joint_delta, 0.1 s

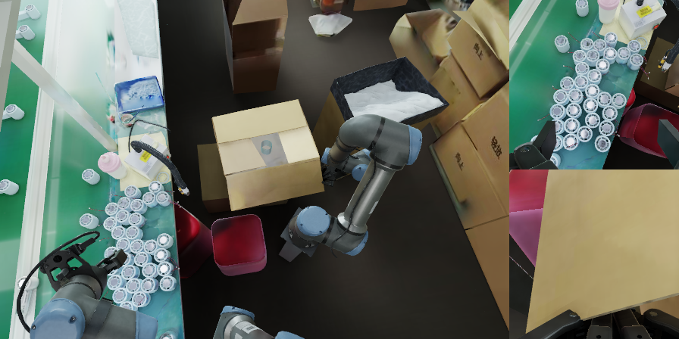R joints -169 -130 -130 -43 126 -131, 79 -602 -138, 49 55 -68, 67 -74 -11, 0. L joints -74 -66 -85 -95 72 33, 409 200 549, 45 -19 -87, -38 -93 0, 87. Camera 40 39 1359, 21 -32 -92, -83 -56 0

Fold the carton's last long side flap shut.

R495568467464498495499 L500500500500500500501
